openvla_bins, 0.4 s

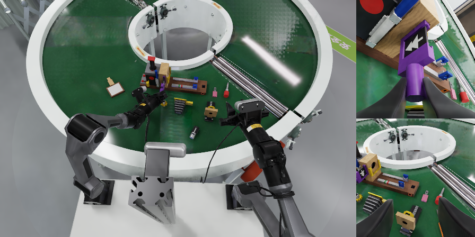R 199 -48 740, -20 -64 75, 98 -20 9, 49. L -78 -115 1005, 47 -56 68, 70 -24 -67, 18. Camera 921, 1 -47 -88

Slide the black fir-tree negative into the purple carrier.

128 128 128 128 128 128 126 130 115 134 130 128 128 42
